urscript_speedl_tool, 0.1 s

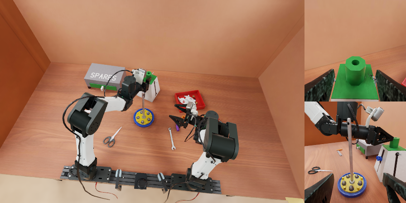R 130 733 429, -89 0 45, 45 2 89, 69. L -20 724 654, 46 17 87, 88 0 -47, 57. Camera 920, 2 83 55, 100 -2 0

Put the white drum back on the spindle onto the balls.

speedl(in_tool([0.000, 0.000, 0.000, 0.00, 0.00, 0.00]), a=5) # right
rq_move(63) # right
speedl(in_tool([-0.001, 0.005, 0.076, 0.00, 0.04, 0.02]), a=5) # left
rq_move(97) # left
